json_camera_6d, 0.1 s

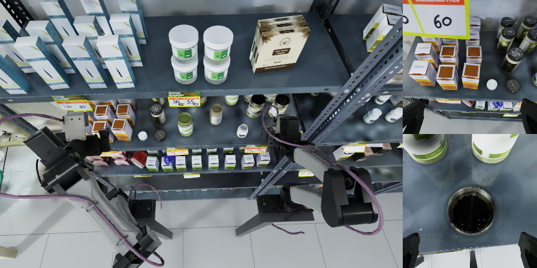R 319 2 959, 4 -21 98, 100 4 -3, 90. L -345 -4 692, -6 -47 88, 100 -7 3, 90. Camera 905, 0 -48 -88
{"right": {"position": [0.319, 0.002, 0.959], "rotation": [0.038, -0.978, -0.207, 0.999, 0.045, -0.028], "gripper": 0.090}, "left": {"position": [-0.345, -0.004, 0.692], "rotation": [-0.044, -0.881, -0.471, 0.997, -0.068, 0.034], "gripper": 0.090}}

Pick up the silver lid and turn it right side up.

{"right": {"position": [0.322, -0.005, 0.990], "rotation": [0.038, -0.975, -0.217, 0.999, 0.044, -0.025], "gripper": 0.090}, "left": {"position": [-0.345, -0.004, 0.692], "rotation": [-0.044, -0.881, -0.471, 0.997, -0.068, 0.034], "gripper": 0.090}}
